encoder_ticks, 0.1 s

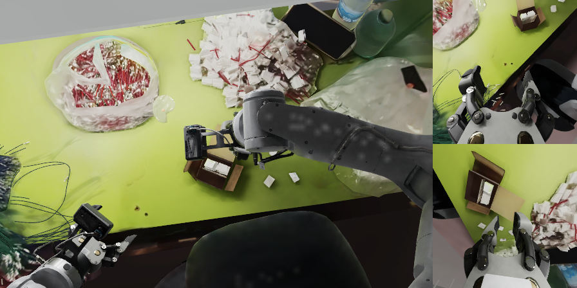R joints -26 -61 14 -98 -34 -18 79, 375 -41 81, 6 19 -98, 99 -11 4, 29. L joints 22 4 32 -128 43 4 8, 244 235 100, 52 -56 -64, -74 -68 0, 82. Camera 187 32 1277, 15 -3 -99, -19 -98 0
1748,1357,2203,937,1659,1849,2944,29,2295,2091,2410,594,2540,2099,2139,82

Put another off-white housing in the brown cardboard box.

1856,1328,2108,1075,1709,1632,2948,29,2295,2091,2410,594,2540,2099,2139,82
